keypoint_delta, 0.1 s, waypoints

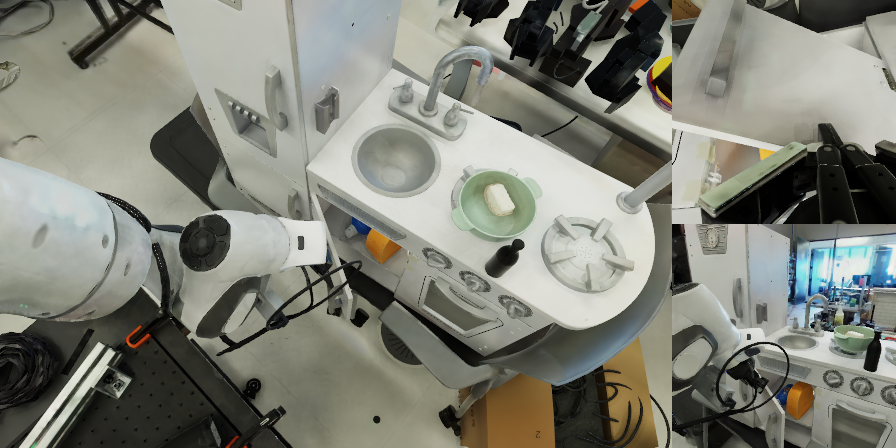R -29 769 311, 37 87 33, -68 1 74, 0. Camera 937, 0 91 42, 100 0 0

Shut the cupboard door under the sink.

R548511523505493513511493506
